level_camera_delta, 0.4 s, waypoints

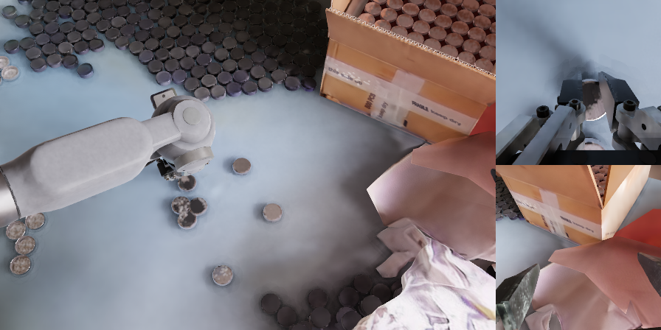R 400 692 356, -10 60 79, 99 0 13, 88. L -128 949 476, -12 96 24, 91 1 42, 16. Camera 957, 0 89 46, 100 0 0

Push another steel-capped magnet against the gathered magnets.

L509500482499500500499
